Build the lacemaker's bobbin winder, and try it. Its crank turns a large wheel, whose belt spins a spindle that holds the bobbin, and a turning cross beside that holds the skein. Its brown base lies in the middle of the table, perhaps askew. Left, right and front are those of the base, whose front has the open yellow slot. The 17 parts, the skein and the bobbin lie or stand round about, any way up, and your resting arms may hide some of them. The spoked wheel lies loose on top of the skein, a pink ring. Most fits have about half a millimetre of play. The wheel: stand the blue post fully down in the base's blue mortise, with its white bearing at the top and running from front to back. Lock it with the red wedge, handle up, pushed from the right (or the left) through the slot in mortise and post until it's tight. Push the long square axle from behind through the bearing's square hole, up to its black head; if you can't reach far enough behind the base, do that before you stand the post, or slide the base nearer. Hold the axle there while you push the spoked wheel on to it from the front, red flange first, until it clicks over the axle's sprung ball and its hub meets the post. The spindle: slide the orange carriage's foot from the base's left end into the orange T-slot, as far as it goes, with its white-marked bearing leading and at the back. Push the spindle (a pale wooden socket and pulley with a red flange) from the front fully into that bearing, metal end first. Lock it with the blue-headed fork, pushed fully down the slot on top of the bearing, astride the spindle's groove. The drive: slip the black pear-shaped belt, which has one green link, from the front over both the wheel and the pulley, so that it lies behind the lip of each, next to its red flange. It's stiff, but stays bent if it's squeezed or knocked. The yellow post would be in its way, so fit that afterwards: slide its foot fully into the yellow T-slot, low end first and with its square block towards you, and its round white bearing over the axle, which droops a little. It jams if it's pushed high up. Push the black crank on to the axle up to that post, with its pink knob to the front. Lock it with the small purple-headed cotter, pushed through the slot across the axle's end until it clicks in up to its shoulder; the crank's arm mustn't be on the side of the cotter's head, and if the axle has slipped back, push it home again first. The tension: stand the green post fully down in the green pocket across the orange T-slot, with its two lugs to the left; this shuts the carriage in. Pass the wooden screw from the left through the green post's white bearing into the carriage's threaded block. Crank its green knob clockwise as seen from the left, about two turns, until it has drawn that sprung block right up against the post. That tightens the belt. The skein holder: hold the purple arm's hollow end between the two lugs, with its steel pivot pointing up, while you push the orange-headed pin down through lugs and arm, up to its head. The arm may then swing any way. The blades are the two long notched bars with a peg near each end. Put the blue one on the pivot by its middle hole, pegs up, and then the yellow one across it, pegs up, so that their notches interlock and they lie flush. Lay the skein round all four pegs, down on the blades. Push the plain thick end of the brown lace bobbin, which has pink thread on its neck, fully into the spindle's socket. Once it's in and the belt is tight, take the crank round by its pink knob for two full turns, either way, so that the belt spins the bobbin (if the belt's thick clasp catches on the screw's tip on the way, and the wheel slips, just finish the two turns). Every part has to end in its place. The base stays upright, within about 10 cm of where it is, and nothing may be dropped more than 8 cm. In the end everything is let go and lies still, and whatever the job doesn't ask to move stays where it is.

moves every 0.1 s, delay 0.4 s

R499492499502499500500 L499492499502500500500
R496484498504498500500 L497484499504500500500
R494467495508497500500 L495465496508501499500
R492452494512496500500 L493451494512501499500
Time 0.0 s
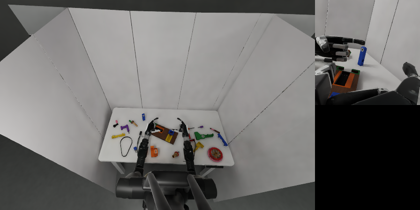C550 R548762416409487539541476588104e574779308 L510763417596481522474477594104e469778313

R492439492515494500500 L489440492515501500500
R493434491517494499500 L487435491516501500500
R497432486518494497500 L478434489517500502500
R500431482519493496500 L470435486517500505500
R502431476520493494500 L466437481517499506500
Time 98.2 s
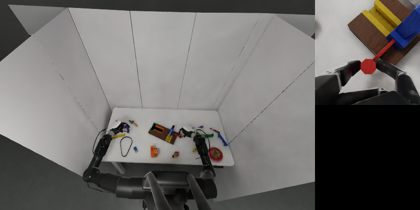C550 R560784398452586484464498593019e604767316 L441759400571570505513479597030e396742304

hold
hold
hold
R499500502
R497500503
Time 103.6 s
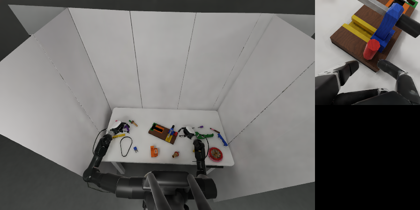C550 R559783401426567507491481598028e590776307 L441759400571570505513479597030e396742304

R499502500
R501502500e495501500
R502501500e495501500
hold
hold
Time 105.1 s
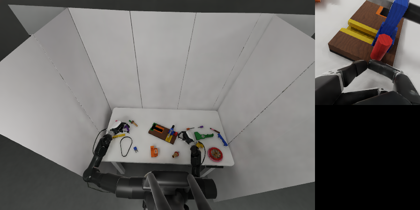C550 R556789398419557517506480598000e579781298 L441759400571570505513479597030e396742304

R488496501501498502500
R489496501501498502500
R487496501501497502500
R485495501501497502500
R485495501501497502500
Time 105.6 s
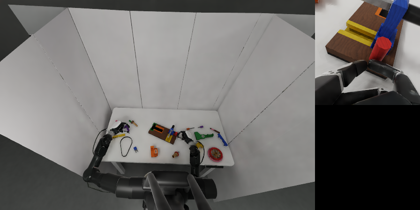C550 R555789399419557517507481598000e577781299 L441759400571570505513479597030e396742304

R486495501501497502500
R486495501501497502500
R486495500502497502500e491500503
R486495500502497502500e491500502
R486495500501498502500
R486495500501497502500
R486495500501497502500
R486494500501497502500
R486495500501497502500
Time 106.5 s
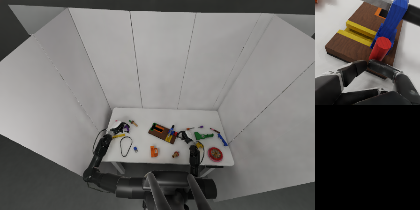C550 R554789399419556517507480598000e576782299 L441759400571570505513479597030e396742304

R486495500501497502500
R486495500501497502500
R486495500501497502500
R492495499501498501500
R497496498
R507497495500499500500
R516497492499500499500
R527493489498503498500
R536490487497505497500
R531490488498504497500
R530489488498504496534
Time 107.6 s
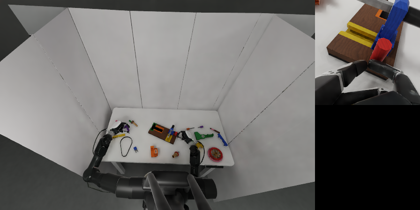C550 R554788399419556516506480598000e577781299 L441759400571570505513479597030e396742304

R531488486497504496534e508500496
R535485485497505495520e507499497
R526488491498504497505
R526489490499504497500
R530490487497505496500e509499498
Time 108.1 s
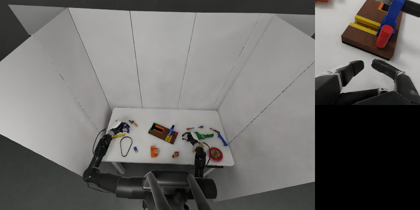C550 R567783392422560517510484598018e583781295 L441759400571570505513479597030e396742304

R536489485497505495500e512498498
R526490490498504498500
R527492490498504497500
R531493487497504496500
R537492484497506495500
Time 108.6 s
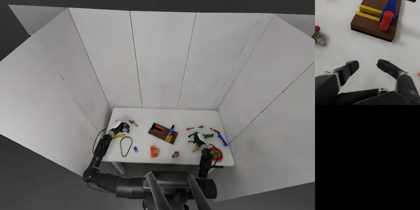C550 R580778386428566518515489598027e587781294 L441759400571570505513479597030e396742304

R527494488498504497500
R527496488497504496500
R531497486496504496500
R537496484497505495500
R528498487498504496500
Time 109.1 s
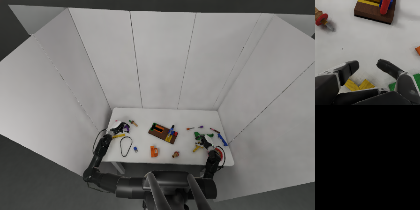C550 R594774380433571520521492597027e595779292 L441759400571570505513479597030e396742304

R527500487497504497500
R531502485496504497500
R538502483496506495500
R529502487496504496500
R527504487496504496500
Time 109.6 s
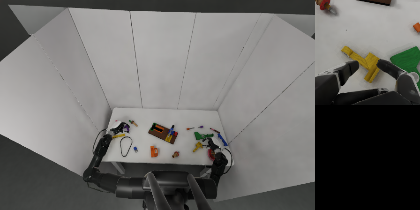C550 R607773374439576521526495596027e604776288 L441759400571570505513479597030e396742304

R531506486497504496500
R536507483496505495500e520488478
R528505487497504497500e517489481
R525509488497504497500
R523513489497503497500
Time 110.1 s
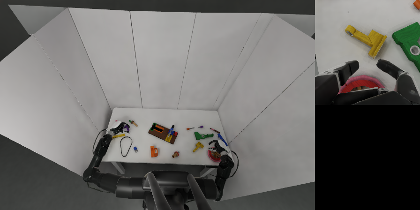C550 R621773367445581520532498595027e610773283 L441759400571570505513479597030e396742304

R522514489497503497500
R518511491498503498500
R511511494
R506512496
R503512497499501500500
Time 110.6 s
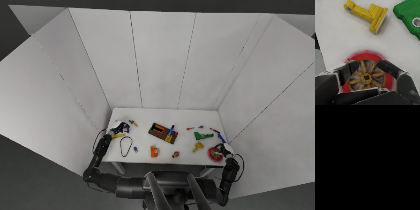C550 R633777362451585520537500593028e615770276 L441759400571570505513479597030e396742304

R502511497
R501510498
R501508498
R500509498
R500509499
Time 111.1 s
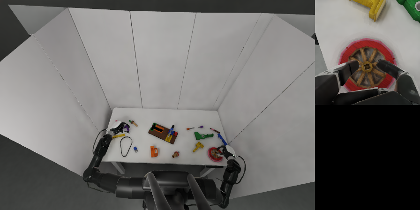C550 R637781360453586520539500592028e615769274 L441759400571570505513479597030e396742304

R499508499
R500505499
R500503499
R500502499
hold
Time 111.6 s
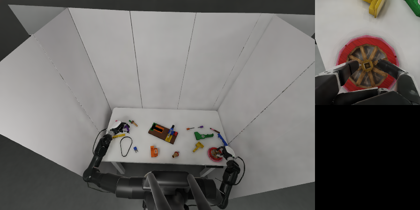C550 R638784359453586520540501592028e614770273 L441759400571570505513479597030e396742304

hold
hold
hold
R499504500
R499507500499500500500
R499509499
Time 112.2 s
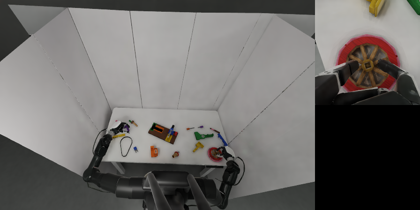C550 R638785359453586520540501592028e613770273 L441759400571570505513479597030e396742304

R499509500
R499508500
R499508500
R499508499
R499508499
R500505499
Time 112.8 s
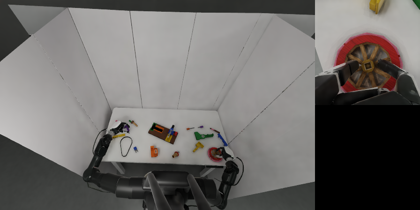C550 R637788359453586519540501592028e612771272 L441759400571570505513479597030e396742304

hold
hold
hold
R500501500500500500496
R500501501
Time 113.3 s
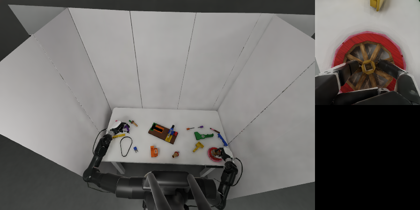C550 R637791359453586519540501592028e611772272 L441759400571570505513479597030e396742304

R500502501500500500494
R500502501
R499502501499500500477
R499501501499500500479
R499500501500500500483
R499501500500500500483
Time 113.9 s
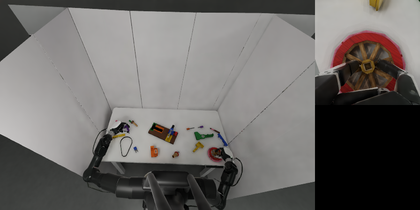C550 R637791359453586519540501592025e611772272 L441759400571570505513479597030e396742304

R499501500500500500483
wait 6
R500493500
R500486500
R501476500
R503469501
R504468504502500498490
R505472504503500498490
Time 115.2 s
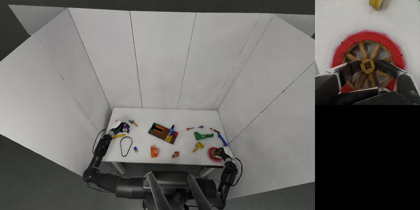C550 R637791359453586519540502591021e611772272 L441759400571570505513479597030e396742304

R496483506504498500490
R489491509506497502490
R472492516511493507490
R458490522515489511490
R450484521517488515490e481511505
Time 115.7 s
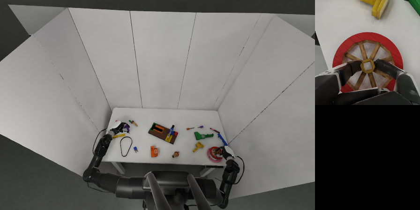C550 R636783359452586517540504592021e614770274 L441759400571570505513479597030e396742304

R448477519519488517490e480511505
R449471511517488521490
R448466507516488524490
R453460503514489527490
R455455500512490530490e482507508
